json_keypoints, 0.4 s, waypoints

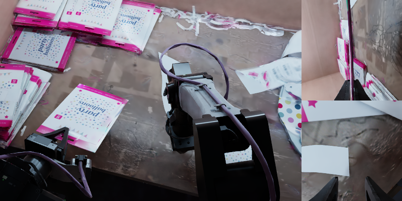R 229 -128 44, -11 -1 -99, -90 -42 10, 30. L 137 122 180, 90 -9 -42, -41 7 -91, 4. Camera -78 -127 833, 46 12 -88, 25 -97 0
{"right": {"points": [241.5, -126.4, 163.2, 251.1, -117.4, 41.3, 206.2, -138.2, 46.4]}, "left": {"points": [28.4, 133.3, 230.8, 131.8, 123.2, 169.6, 141.7, 121.5, 191.2]}}

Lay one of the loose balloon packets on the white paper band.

{"right": {"points": [245.6, -132.4, 167.8, 267.6, -124.5, 47.5, 220.1, -141.6, 48.2]}, "left": {"points": [30.9, 141.7, 224.9, 136.5, 132.5, 167.7, 144.4, 131.5, 186.0]}}
